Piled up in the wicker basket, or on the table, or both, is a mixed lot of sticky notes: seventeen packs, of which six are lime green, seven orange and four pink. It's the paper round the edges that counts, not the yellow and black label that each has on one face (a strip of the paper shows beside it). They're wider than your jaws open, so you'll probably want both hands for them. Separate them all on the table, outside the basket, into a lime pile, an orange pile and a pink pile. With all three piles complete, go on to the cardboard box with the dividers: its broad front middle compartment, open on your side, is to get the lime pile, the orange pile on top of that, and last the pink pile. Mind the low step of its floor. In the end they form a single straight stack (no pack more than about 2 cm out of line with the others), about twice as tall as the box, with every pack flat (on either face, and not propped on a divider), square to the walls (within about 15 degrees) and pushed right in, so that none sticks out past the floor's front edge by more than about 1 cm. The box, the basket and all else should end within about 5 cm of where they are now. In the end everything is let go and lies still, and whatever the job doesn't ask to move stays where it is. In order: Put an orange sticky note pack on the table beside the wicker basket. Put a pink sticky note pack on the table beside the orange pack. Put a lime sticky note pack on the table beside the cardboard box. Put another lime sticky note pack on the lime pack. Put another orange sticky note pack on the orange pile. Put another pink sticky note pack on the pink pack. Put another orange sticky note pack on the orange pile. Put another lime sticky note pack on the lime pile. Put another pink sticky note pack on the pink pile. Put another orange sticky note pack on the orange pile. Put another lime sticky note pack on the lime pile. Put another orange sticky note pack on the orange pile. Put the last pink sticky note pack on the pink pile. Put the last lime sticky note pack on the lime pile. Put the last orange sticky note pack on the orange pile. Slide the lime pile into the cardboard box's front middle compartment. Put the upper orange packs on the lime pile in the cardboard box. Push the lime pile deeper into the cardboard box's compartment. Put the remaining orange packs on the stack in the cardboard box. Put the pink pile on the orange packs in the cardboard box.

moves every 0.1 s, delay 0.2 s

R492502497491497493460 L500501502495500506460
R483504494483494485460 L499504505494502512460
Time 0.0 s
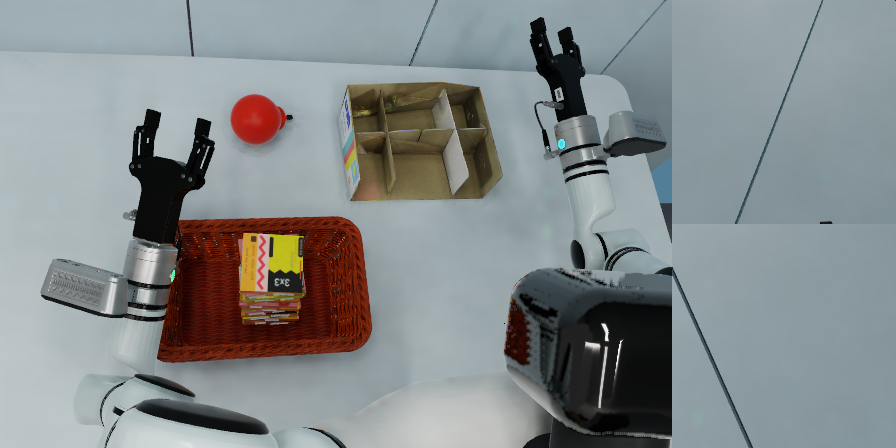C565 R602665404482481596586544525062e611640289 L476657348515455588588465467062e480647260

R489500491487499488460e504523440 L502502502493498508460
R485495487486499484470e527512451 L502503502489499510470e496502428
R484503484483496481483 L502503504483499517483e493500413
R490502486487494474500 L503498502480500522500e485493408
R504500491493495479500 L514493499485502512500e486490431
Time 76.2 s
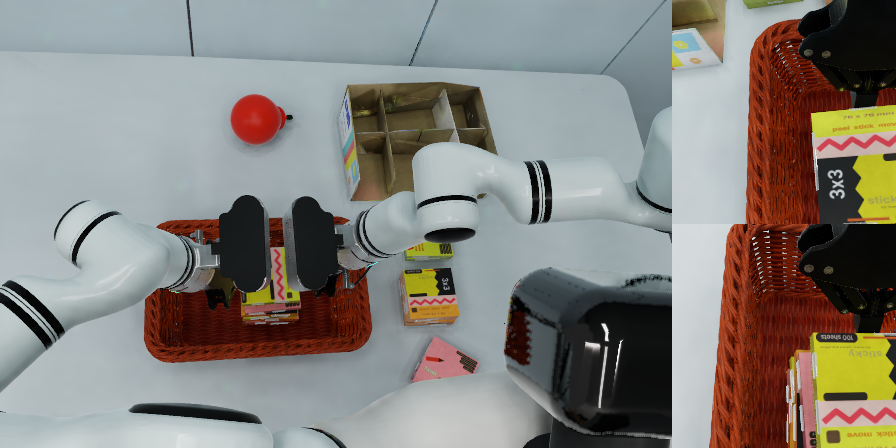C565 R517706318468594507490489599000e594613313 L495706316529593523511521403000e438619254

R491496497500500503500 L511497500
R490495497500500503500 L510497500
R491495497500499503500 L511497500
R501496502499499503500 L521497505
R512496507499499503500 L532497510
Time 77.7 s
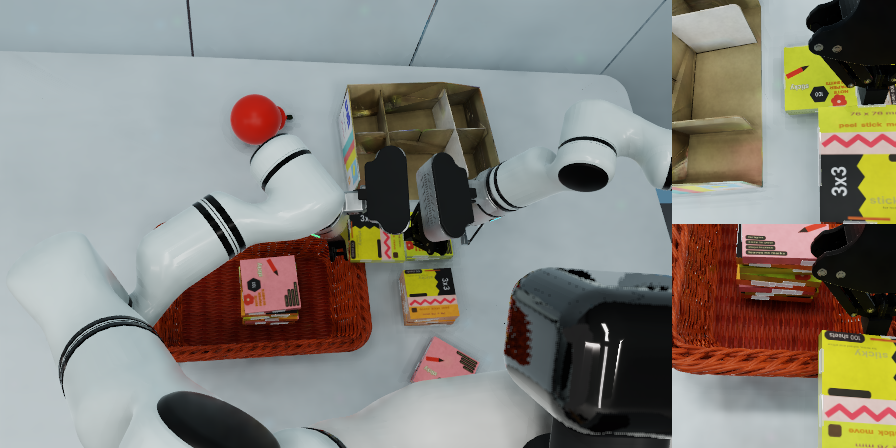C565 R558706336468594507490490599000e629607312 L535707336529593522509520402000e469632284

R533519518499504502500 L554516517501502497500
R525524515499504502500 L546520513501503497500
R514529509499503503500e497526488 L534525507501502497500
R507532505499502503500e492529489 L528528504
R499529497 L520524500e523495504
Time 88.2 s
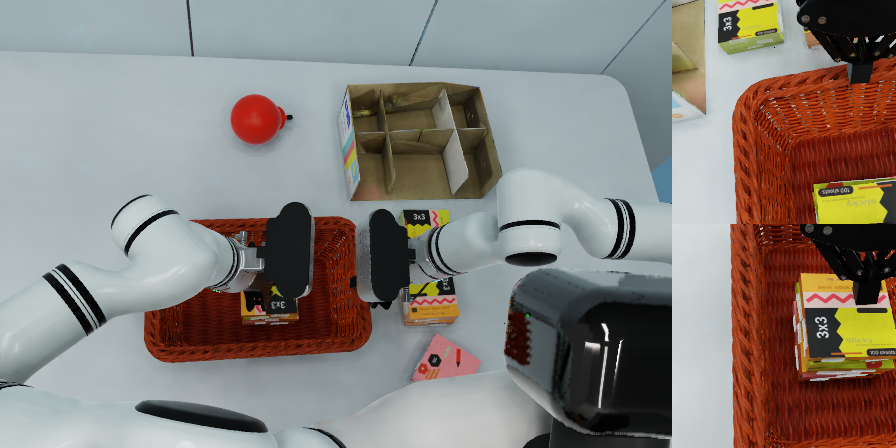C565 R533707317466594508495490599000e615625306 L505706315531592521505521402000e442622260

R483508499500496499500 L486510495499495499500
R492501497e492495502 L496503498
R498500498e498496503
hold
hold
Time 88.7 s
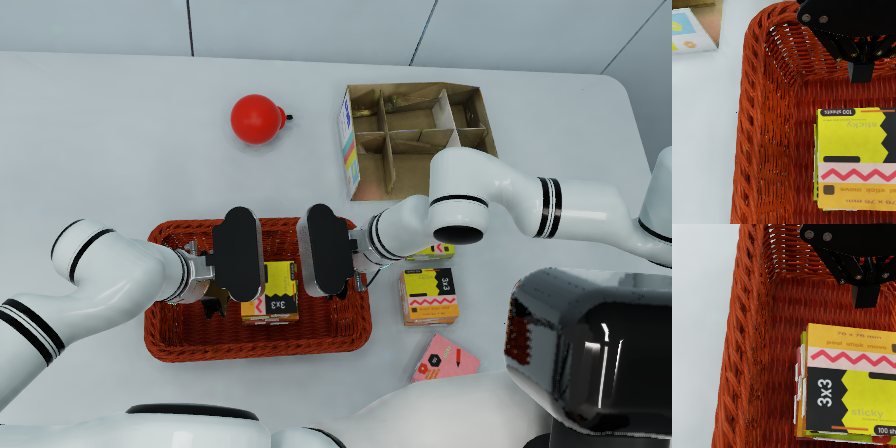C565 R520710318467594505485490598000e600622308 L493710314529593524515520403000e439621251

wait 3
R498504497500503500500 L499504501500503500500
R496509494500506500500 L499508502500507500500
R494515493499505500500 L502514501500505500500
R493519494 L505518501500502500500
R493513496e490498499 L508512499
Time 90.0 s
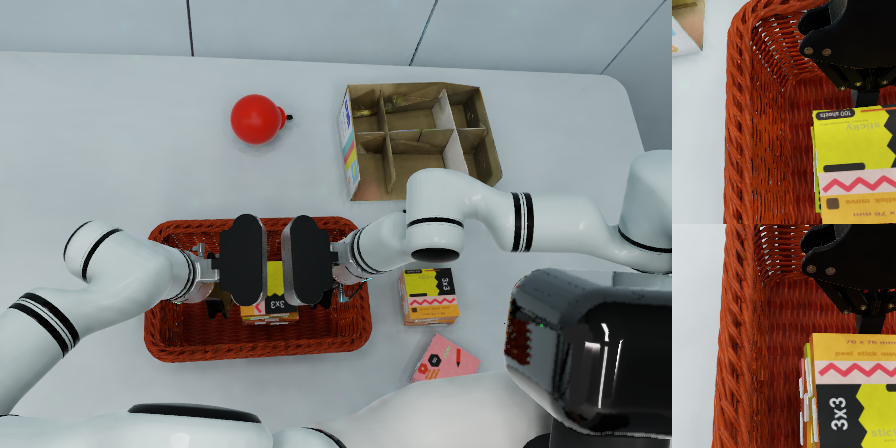C565 R517716317468595507492490599000e594623307 L494716316529593522508521403000e441623254

R491485497500500503500e500487509 L510485500500501497500
R490477498500500504500e502483513 L511479500501501497500
R490482500500498504500 L510485501501501497500e499499498
R490491499500499503500 L509494499
R490495497500500503500 L510498497
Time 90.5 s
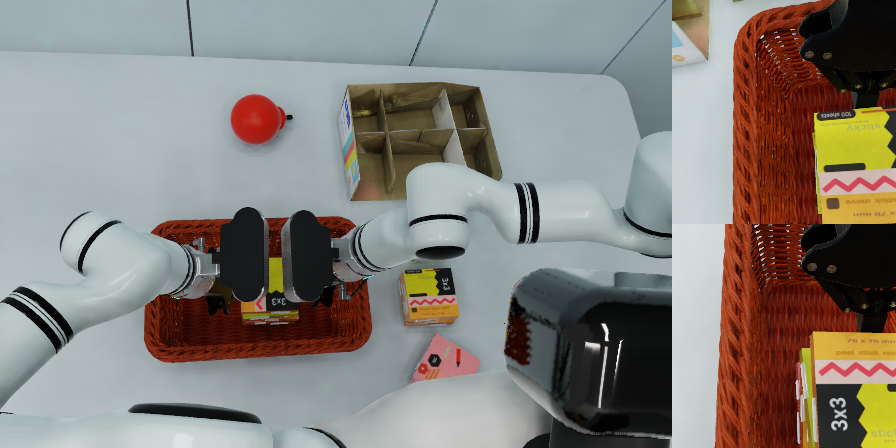C565 R517712317468595507493490599000e594619310 L495711316530593522507521403000e440622254

R490496497500499503500 L510498498
R491496496499499503500 L510497498
R491496496499499503500 L510497499
R491496496499499503500 L510497499
R490496496499500503500 L510497499
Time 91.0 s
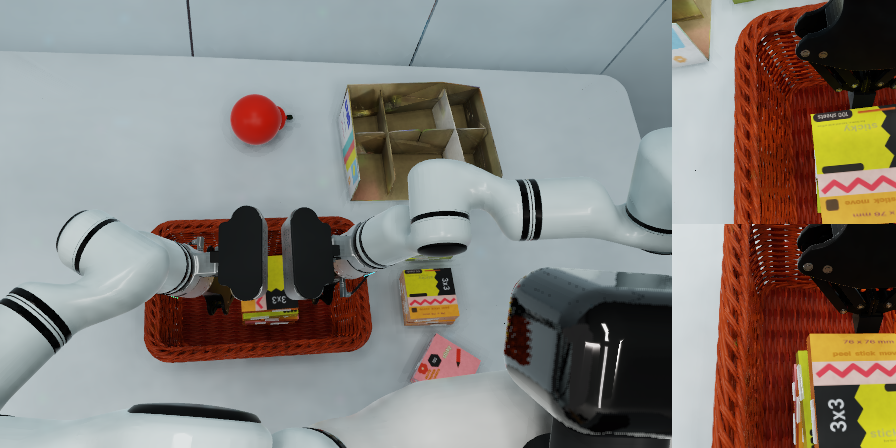C565 R517711317468595508492489599000e595618310 L495711316530593522508521402000e440622253

R500491497499500503500 L520492500
R511486498500500503500 L530487501
R528487501 L547487503501502498500
R538489501 L558489503501503498500
R546492503 L566490504502504497500
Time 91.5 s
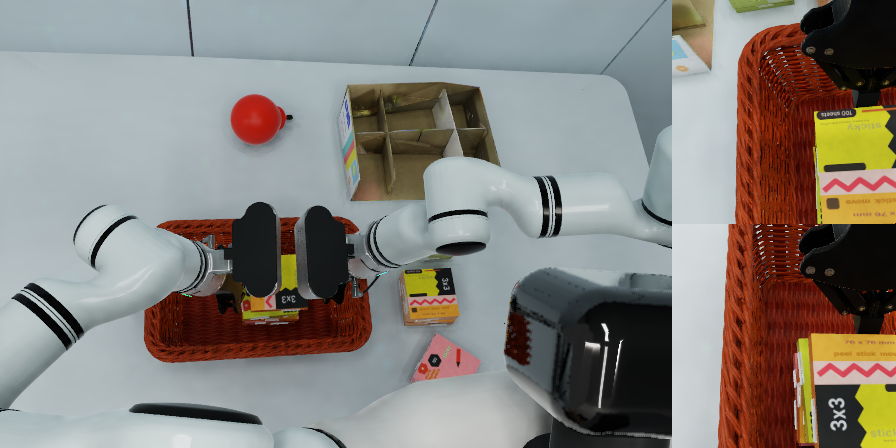C565 R522709317468594508492489599000e601617312 L500709316529593522509520402000e443624256

R549493504 L569491504501503496500e539529524
R550494504 L570492504501503496500e546529523
R550495504499501503500 L570494503501502496500
R549499503499502503500 L569498502501502497500
R549502503500502503500 L569500502501503497500
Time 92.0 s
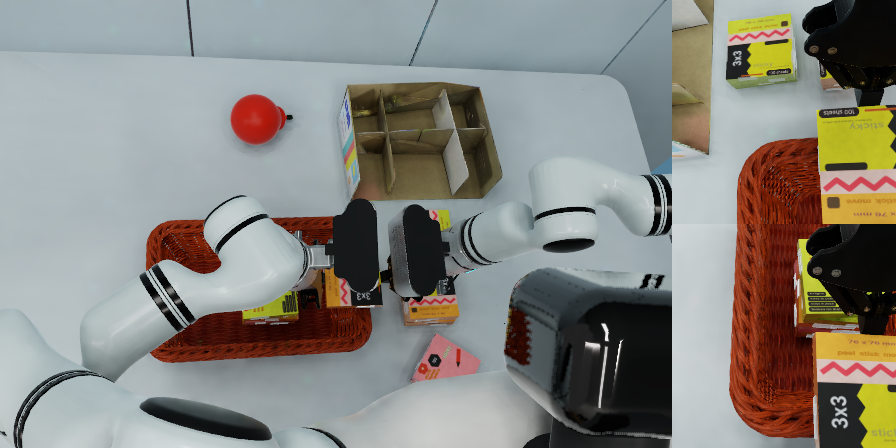C565 R549706318468594507492489599000e626613311 L527707318529593522508520402000e459635268

R545509502 L565507501501503497500
R540516502499502502500 L560513501501503497500
R527522501499502502500 L547519500500502497500e527500513
R516525501500502503500 L536522500500502496500e518497511
R503522499499501503500 L523520500501502497500
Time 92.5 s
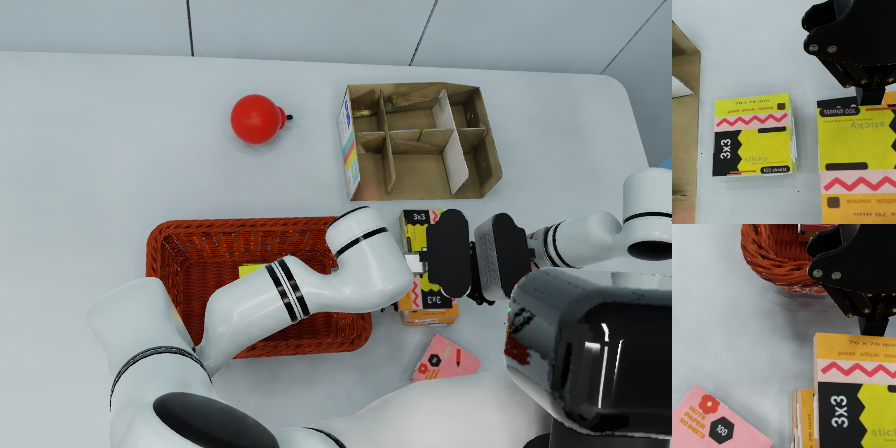C565 R575713320468595507492490599000e646608302 L553714319529593522507520402000e480641276

R496519498499501503500 L516516498
R500510499500500502500e502514489 L503509498500500499500e496495507
R507504499500500500500e507508488 L493502497500500500500e488492510
R506502498 L493498500
R504502497 L496500500
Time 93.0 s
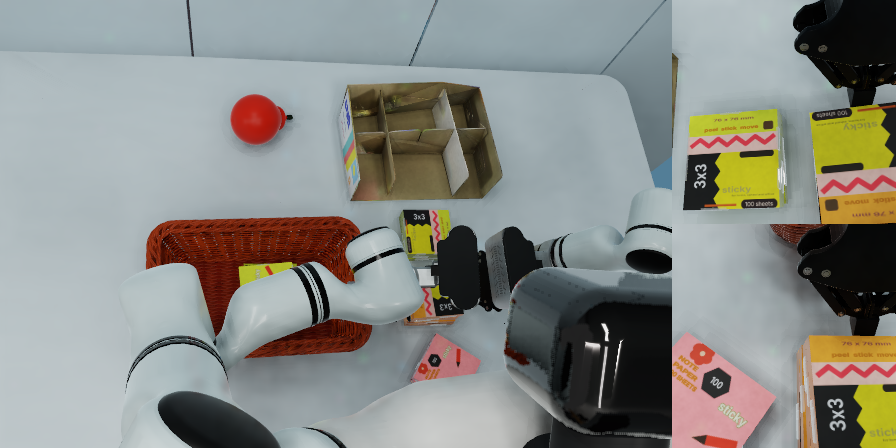C565 R581722321467594508493489599000e648612298 L558723319531593521507520402000e484640279

hold
hold
R498487500 L499487499
R497474500 L497474498
R483462501 L482463500
R472456499 L467458499e467483509
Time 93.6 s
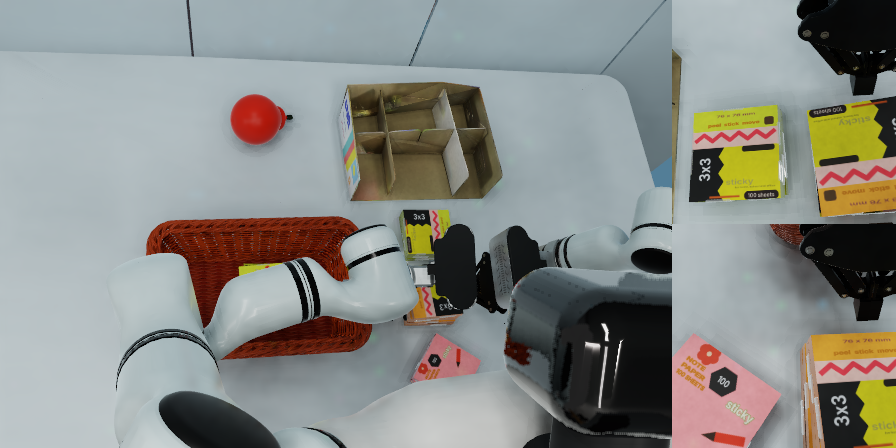C565 R581719320468594507494490599000e648612297 L556719319531593522506521402000e479638281

R453466498 L449471499e455483497
R445481497 L439483498
R437493494500497501500 L431497497
R434500494500497501500 L433503497
R436506493 L432508495499497501500e458485458
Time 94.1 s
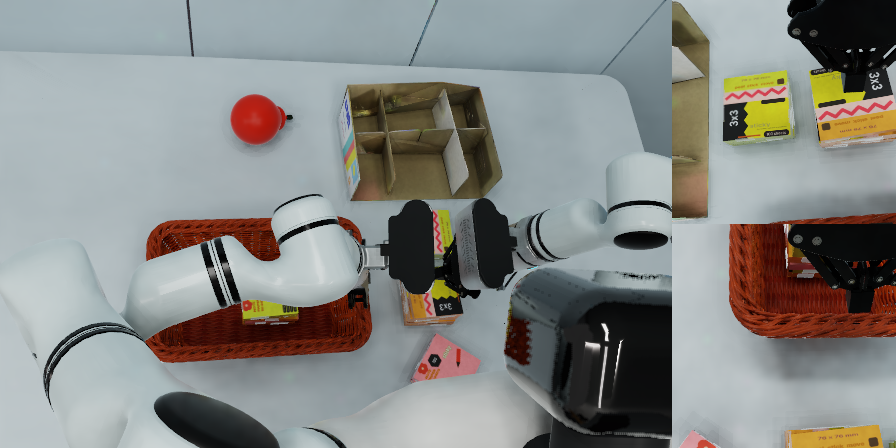C565 R562704320469595508495490599000e638610306 L536703318532592522505521402000e461630278

R434507492500497501500 L434510495499497501500e465484456
R436509491 L436513493499497501500
R438511492 L436514494
R452513492 L450515496
R465514492 L464515497499497500500
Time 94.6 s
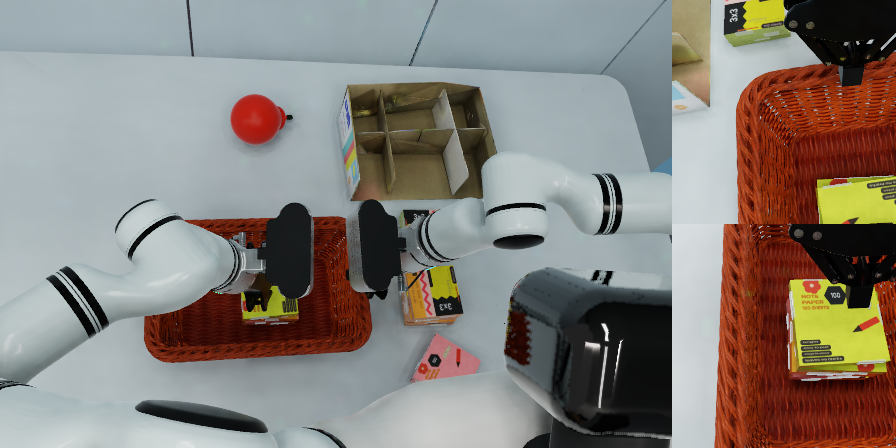C565 R532708319468595508494490599000e611618312 L504708316531593522505522402000e442622261

R483509495 L485508498e500502489
R493502496 L495503498e502505494
R498500498 L502501499
hold
hold
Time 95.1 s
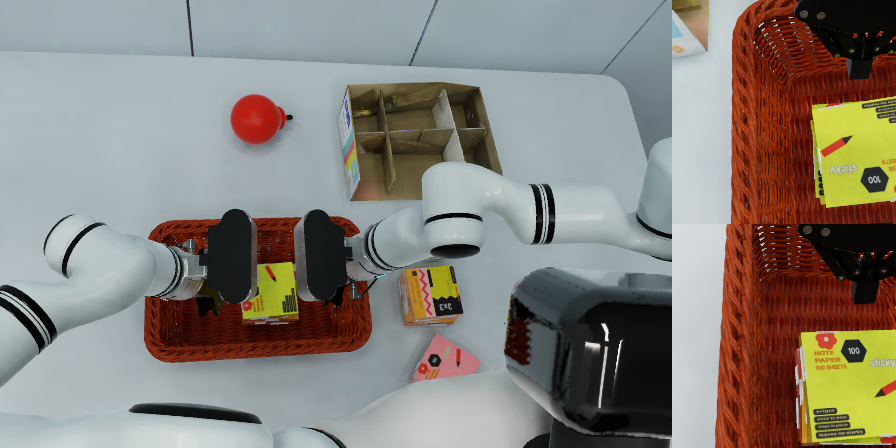C565 R520712317468594507493490599000e598621310 L492712315530593522507521403000e438618254

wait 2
R498505501500496500500 L502505498500497500500
R497510502500493500500 L504510496500494500500
R497515501500496500500 L507515496500495500500
R495518499 L508518498
R494512497 L508511500
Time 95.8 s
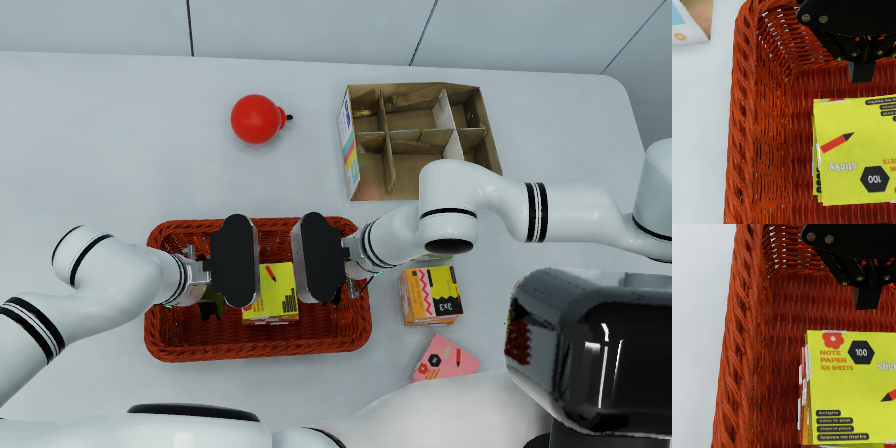C565 R519715318467594506487489599000e597621309 L492715314528593524513521403000e439621252

R494504496e491495501 L508502500
R493499497e492492504 L508499501
R492497500500499501500 L509498501
R493495500 L509495501500501498500
R492493497499499503500 L510492501500501497500
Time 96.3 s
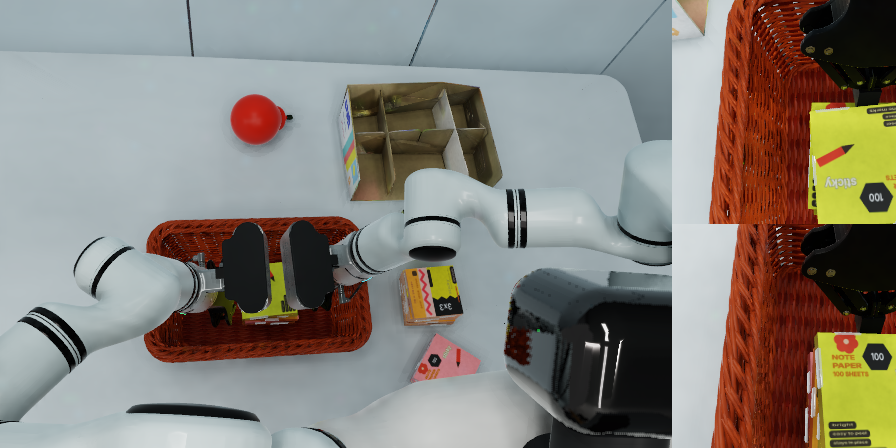C565 R517719317468595505486490598000e593620309 L495719314527593524515521403000e442624252

R491484497499499504500 L509484502501500497500
R490478497499500504500e502485510 L511477502501501497500
R491484497e499488508 L510484502501501497500
R490491498501498503500 L510492502501501497500e501502498
R490495497 L510495501e503504497
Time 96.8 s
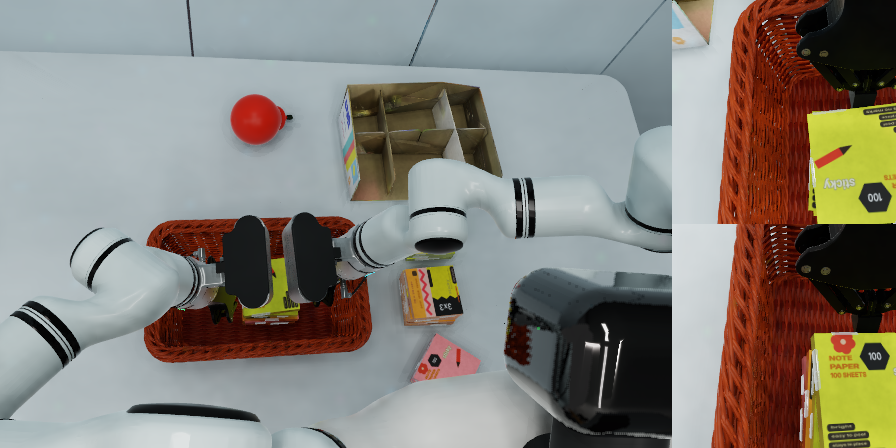C565 R517715317468594505486490599000e594618311 L495714314528593524514520403000e441623252

R491495496 L511496500
R491496496 L511497500
R491496496 L511496501
R491496497 L511496501
R491496497 L511496501
R496486499 L516486503
R501476501 L520476506
R517474511499501503500 L536474516502503498500
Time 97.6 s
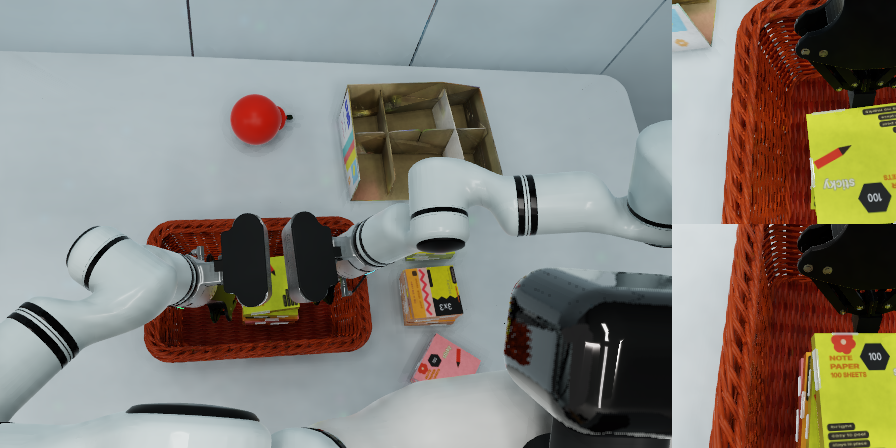C565 R517713318467594505485489598000e595616312 L495713314528593523515520403000e441623253

R531477517499501503500 L550477522501503498500
R542485523500502502500 L561483526502505497500
R544491524500503502500 L564489527502505497500e537521541
R544496523499503502500 L564494526501504497500e543520538
R544498523499503503500 L565496525501504496500
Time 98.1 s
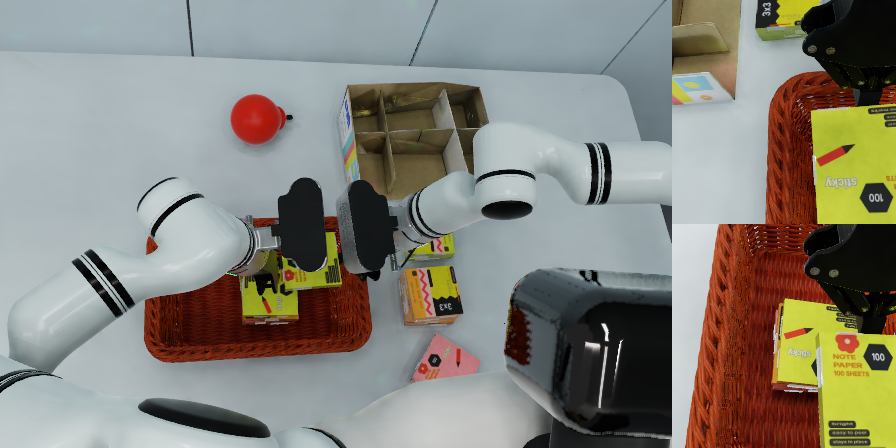C565 R533705325467594506486489599000e611610316 L511705323528593523513520403000e449627267

R544501523500503503500 L564499525501504496500
R543503523500504503500 L564500525501504497500
R543507523499504502500 L563504524502504497500
R543510524499504502500 L563506524502504497500
R537515521499504503500 L557511520501504497500
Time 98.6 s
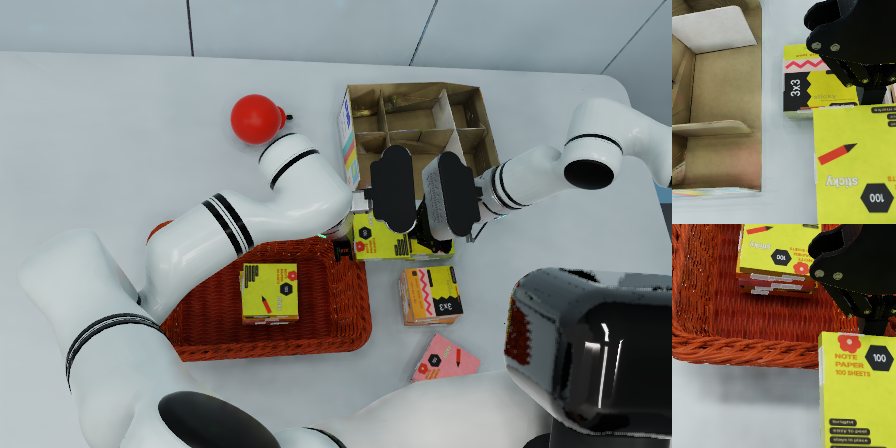C565 R559707337467594506489489599000e631607312 L537708336529593522510519402000e470632284

R532519518500504503500e513516485 L553514518501504497500
R522525512499504502500 L543520512501503497500
R514530506498503502500 L535523507501502497500
R503526501499502502500 L523521503500501497500
R497521499499502502500 L517516501500501497500e516495504
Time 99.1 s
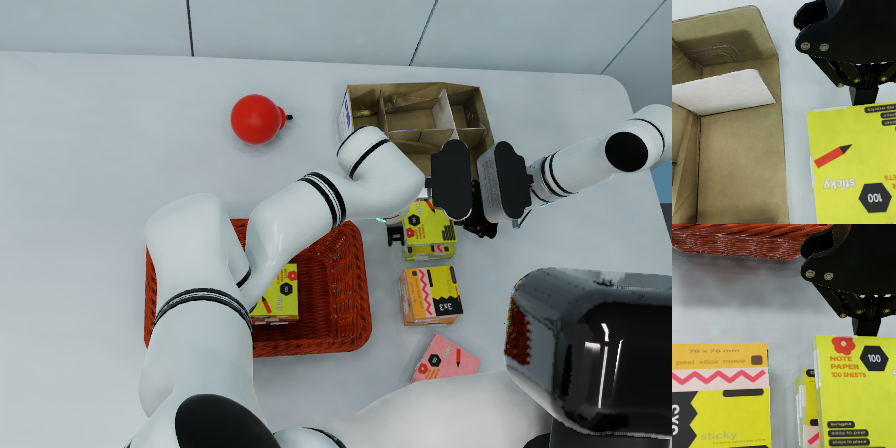C565 R579717347467594508492489599000e638612306 L557719346530593522506521402000e491631292

R501512498499500501500 L504508500500500499500e502495505
R508505499499502500500 L494500501501500501500
R506502500 L494498502
R504501500 L496500500
hold
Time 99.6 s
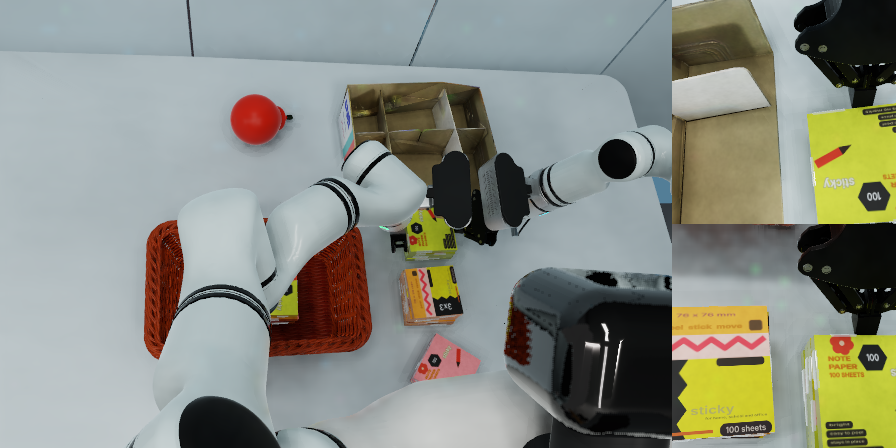C565 R582725347467594507494490599000e635617304 L559725346531593521506520402000e496629293

hold
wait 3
R501489499 L500489501
R500477499 L500477501
R495463498501498499500 L492464499
R489454496 L483456495
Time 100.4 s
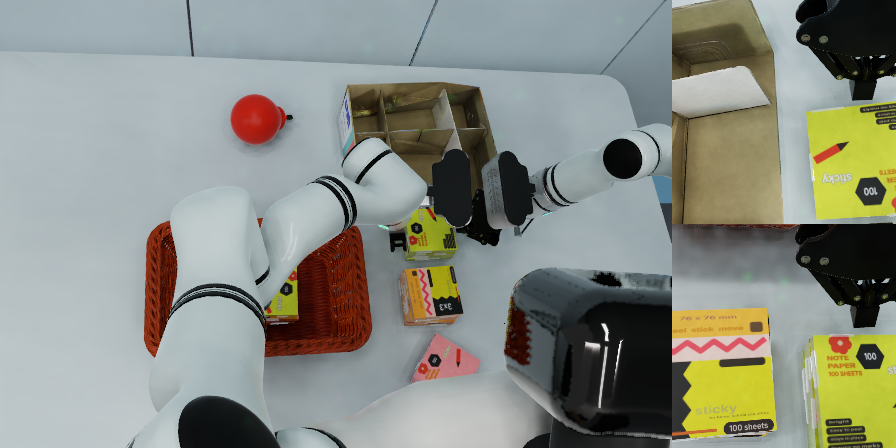C565 R582722347467594507495491599000e637615305 L559722346530593521506520402000e493629293

R473465490502497500500 L464469488500499500500
R461481484502497499500 L451484482499498500500e448498488
R451490477501495500500 L442496477498497502500e448500479
R447493477501494501500e474510510 L444497476499497501500
R448496475500496500500e470514509 L444499475498497500500
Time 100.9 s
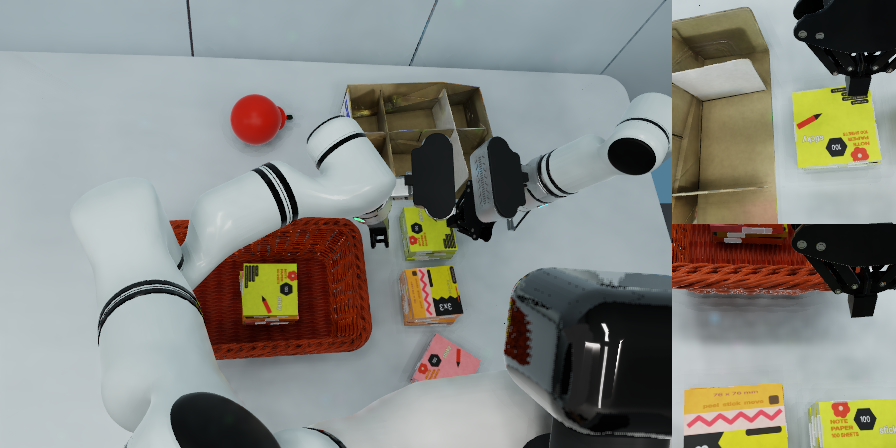C565 R570707341468594508494490599000e637606309 L545706339531593521507520402000e474627291

R447497473500496500500 L443500475498497500500
R445496473500495500500 L444499475499496500500
R447496473500495500500 L445498475499497501500e465494457
R447496473501496501500 L445498475498497501500e469492456
R448497473501496500500 L446499473498496500500
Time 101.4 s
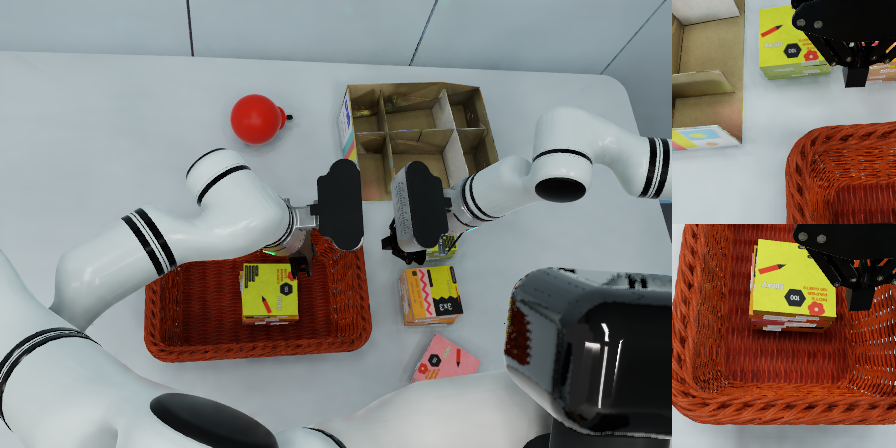C565 R544705329468594506490490599000e621611314 L518705326530593520510518402000e451625275

R452509475500496500500 L451510476498497500500
R456519478500497500500 L456521478498497500500
R474526485 L473525487499497500500
R486526490 L488527493
R497516497 L500515499e507511494
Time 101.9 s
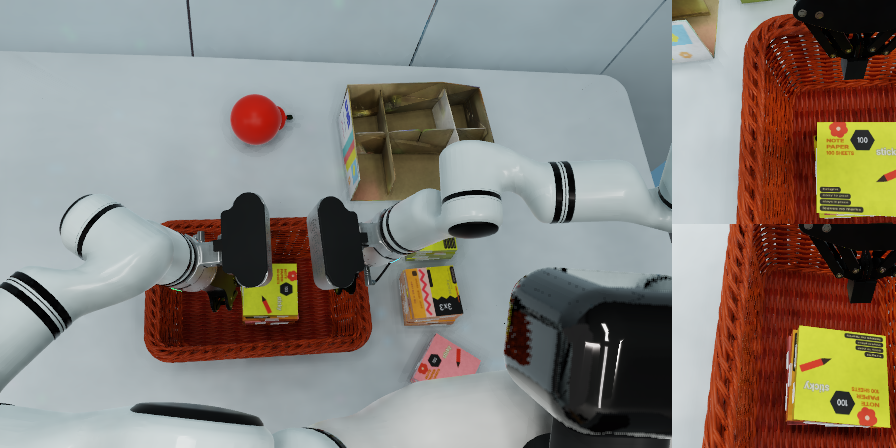C565 R522709319467594505486490598000e601615313 L494709315529594519513516402000e440620256

R499505497 L501504500e505507497
R499500499 L501500502
hold
hold
hold
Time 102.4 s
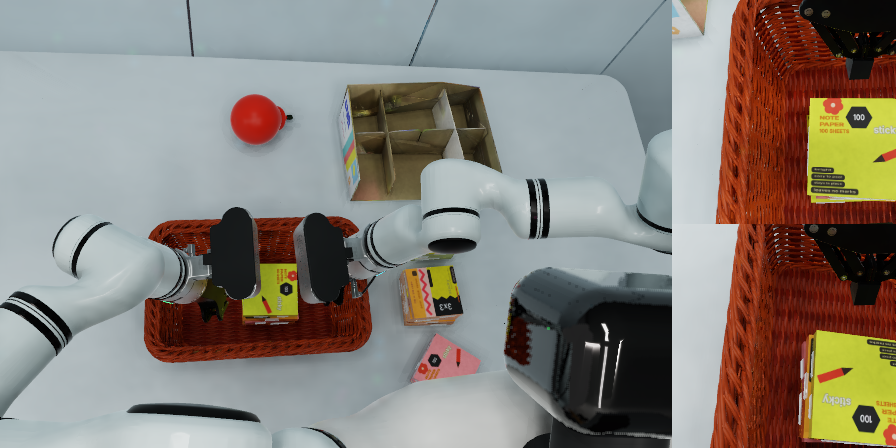C565 R520715318467594505486490598000e597619311 L492715314529594519514516402000e441623253

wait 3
R500502499500502500500 L502502502501502500500
R500504499500504500500 L503504504502504500500
R500509498500505500500 L505508506503506500500
R500513498500506500500 L506511507504507500500
R499514498500504500500 L506513504502504500500
R497514498 L506513502
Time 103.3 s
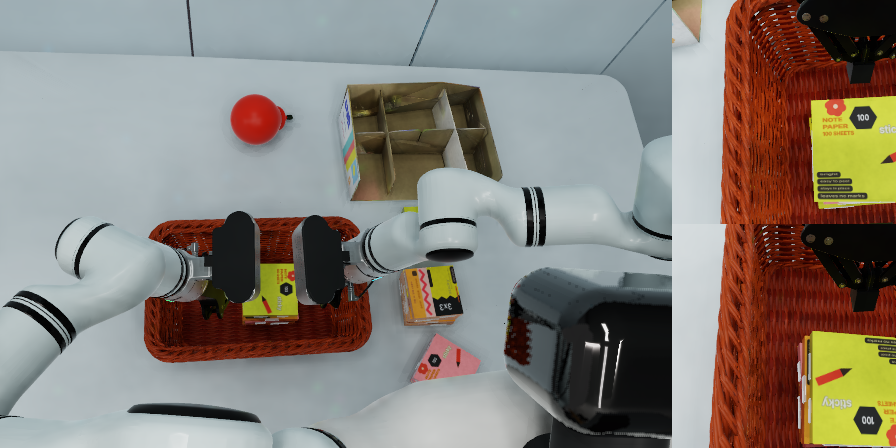C565 R520717318468594508492489599000e597620309 L493717316530593521507519402000e442624253

R495509499e491498500 L507507502
R494503499e490494502 L508502501
R491497501 L508499501
R492498500 L508498500
R493495499499500502500 L508495500501501498500
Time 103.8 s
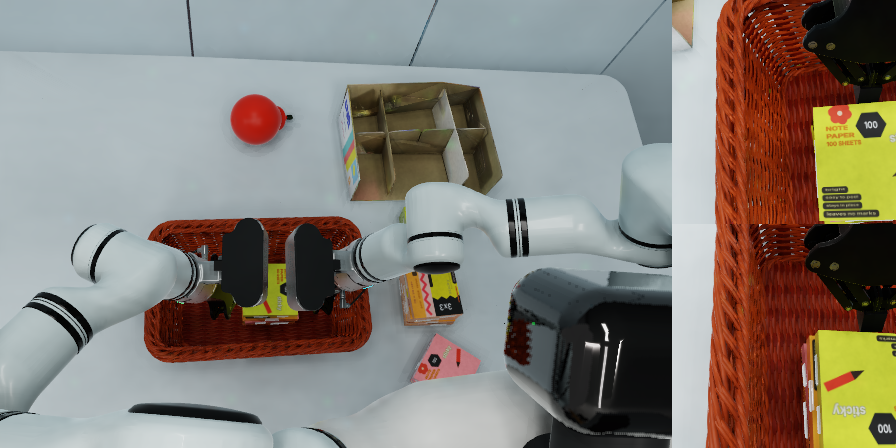C565 R518722317468594508494489599000e594621308 L495721317530593521506520402000e444627255

R492492498 L510492500501502497500
R491484499500500503500 L510484500500501497500
R490478499500500503500 L511478501500501497500
R490483500500499503500e501488508 L510484502501501497500e499499498
R491491499500499503500e499492505 L511492501e502503498
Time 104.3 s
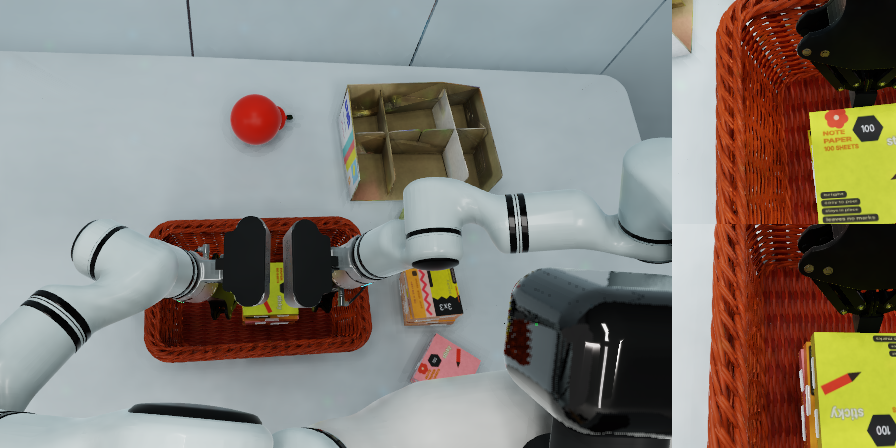C565 R518719317469595508495490599000e593620309 L496718316530593520505520402000e444626254

R491494498500499503500 L511497499
R490495498500499503500 L510497500
R490495498500499503500 L510497500
R490495498500499503500 L510497500
R490495498500499503500 L510497500
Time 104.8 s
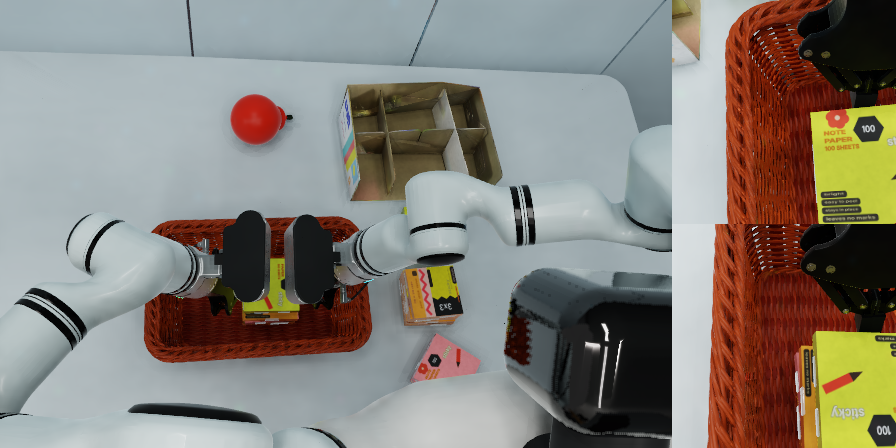C565 R518717317469595508495490599000e594617311 L496716317531593521505520402000e443626255

R490495498500499503500 L510497500
R494486500500499503500 L514487502
R498476502500499503500 L518477504
R513472511500500503500 L533473513
R526473517500500503500 L546475519
R537480523 L557479524502503497500
R540486524500500503500 L560485524502503497500
R541491524499500503500 L562490524502502497500e540518536
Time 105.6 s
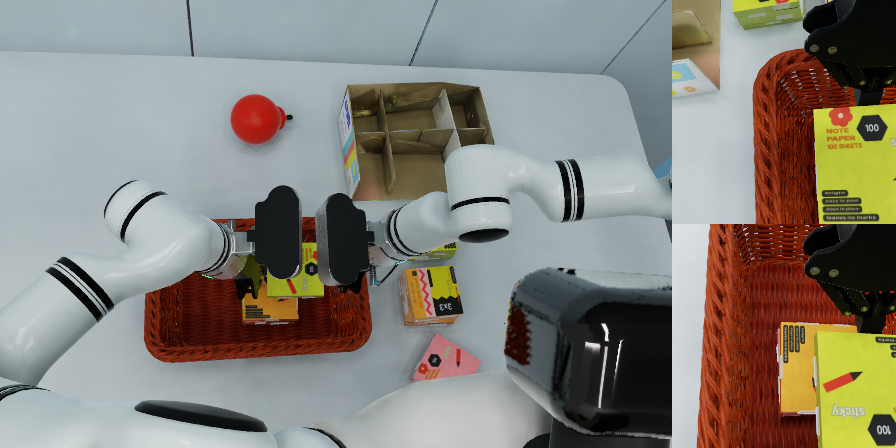C565 R528708322468595508494489599000e605611315 L506708321530593520507519402000e447627263

R541493524499501503500 L562492523501502498500e544516534
R542495525500502503500 L562494523501502497500
R542497525500502503500 L562495523501502497500
R541501524500502503500 L562499523501502497500
R541504525500502503500 L562501523502502497500
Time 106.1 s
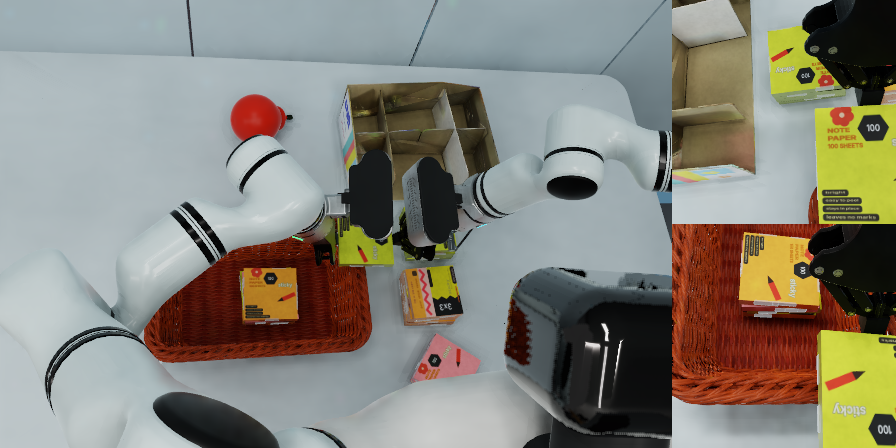C565 R553706334468594507492490599000e626605314 L531706333530593521507519402000e466632281

R538510523499502503500 L559508521502502497500
R536516522499503503500 L556513519501502497500
R525523516500503502500 L546519513501502497500
R516529511500503502500 L538523509501502497500
R503525503499502503500e494525491 L524521504e521494506
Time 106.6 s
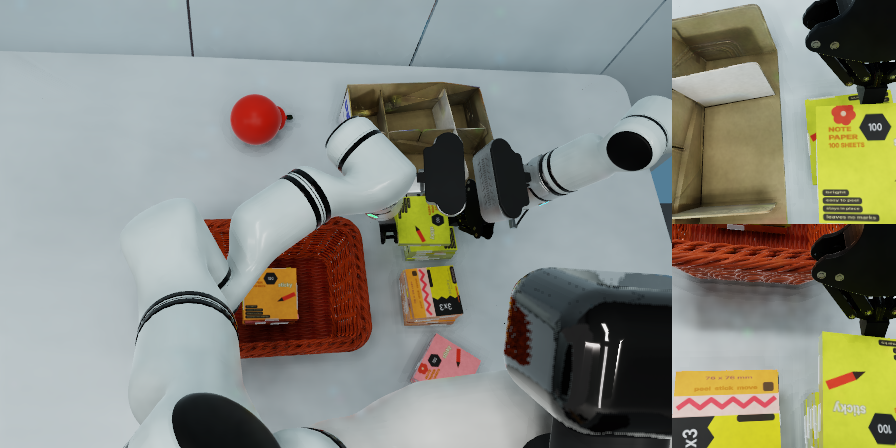C565 R576712345467594507491489599000e638607309 L554713345530593521506520402000e487631291

R496520500498502502500 L518514501e512495505
R500512498499501501500 L504506501501500499500
R507505499500501500500 L494501500501500500500
R506500501 L494499501
R503499501 L495500501
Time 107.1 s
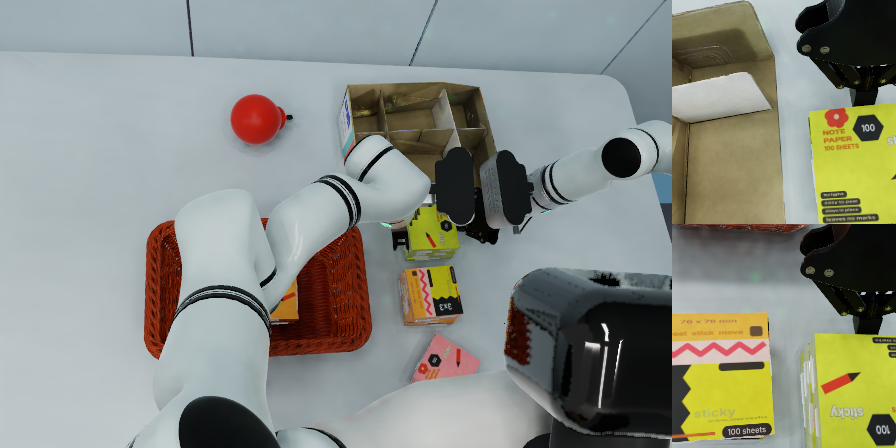C565 R582723347467594507493490599000e636615305 L559723346531593521506520402000e496630293

hold
hold
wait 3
R499488499 L497488499
R496477498 L495477498
R483468494 L480470494
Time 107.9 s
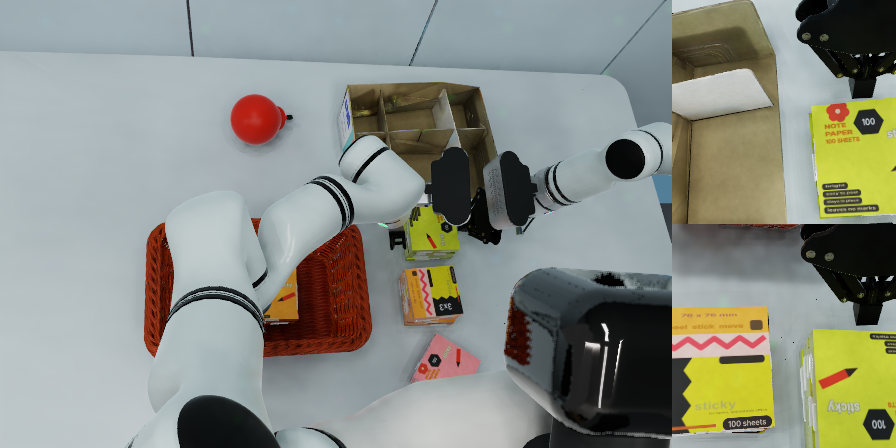C565 R582722347467594508494490599000e637614305 L558721346531593521506520402000e492630293

R472464488 L465467487
R458470483 L450476483e447496490
R454480481 L444485480e446496482
R448489476 L441494477
R446493474500497500500 L441498476
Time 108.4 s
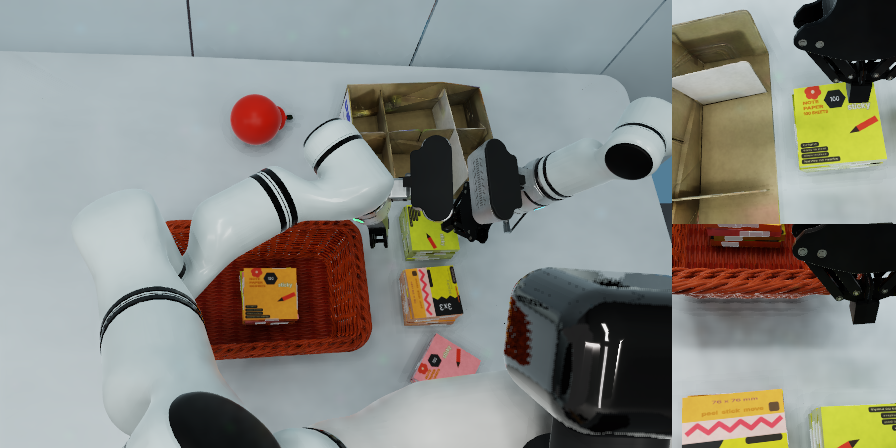C565 R570708341468594508497490599000e637605310 L545707339532592522505521402000e474629290

R445498473e463517508 L441502475
R445500472e459520505 L442503475
R444505470 L443506475e466496454
R444506471 L444508476e472495452
R448513472 L448515475
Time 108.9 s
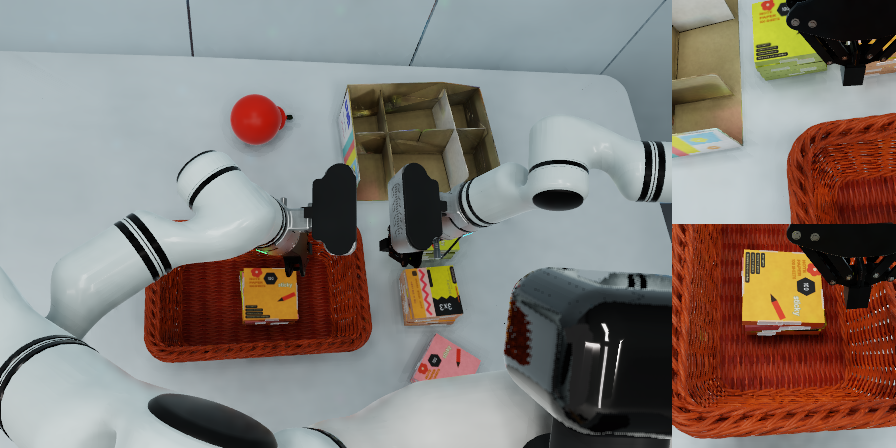C565 R544706329468594508496490599000e620610314 L516706327531593522504521402000e451626273

R452519473 L451520477499499500500
R467523480 L465524485
R479524487500499500500 L480525492
R492515494 L495513497
R496504496 L500504498e504505495
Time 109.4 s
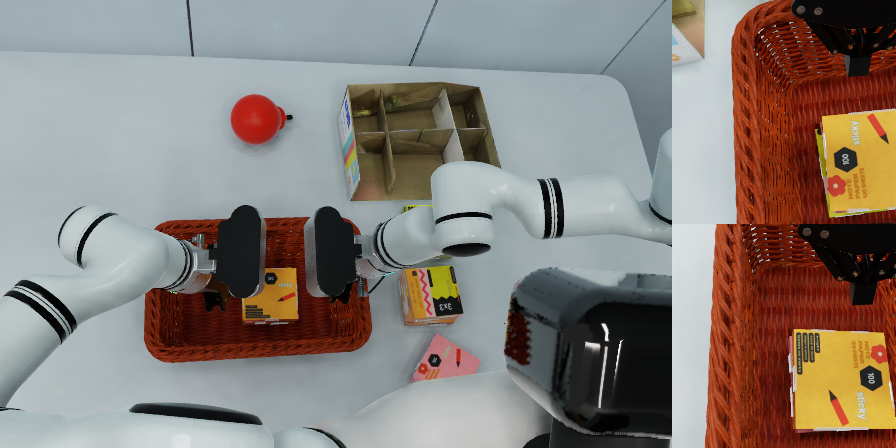C565 R522715319468594508495490599000e600618312 L493715317530593521504521402000e441623255

L502500501e503504497
hold
hold
hold
R498507498 L502507499
